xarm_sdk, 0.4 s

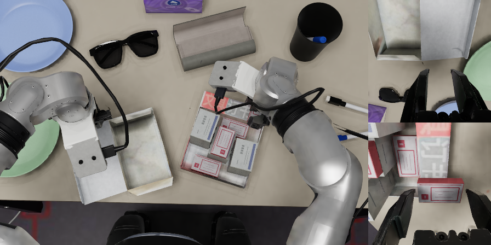R 338 -145 50, 0 0 -100, 96 -29 0, 63. L 277 158 127, -1 0 -100, -32 95 0, 27. Camera 94 -10 905, 24 1 -97, 3 -100 0
right.set_servo_cartesian([337.8, -145.4, 49.9, -179.9, 0.1, 73.4])
right.set_gripper_position(650)
left.set_servo_cartesian([277.4, 157.9, 126.9, 179.9, -0.3, -161.1])
left.set_gripper_position(281)

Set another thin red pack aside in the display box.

right.set_servo_cartesian([336.8, -146.4, 65.1, -179.6, 0.2, 73.4])
right.set_gripper_position(641)
left.set_servo_cartesian([277.4, 158.1, 127.0, 179.9, -0.3, -161.1])
left.set_gripper_position(274)
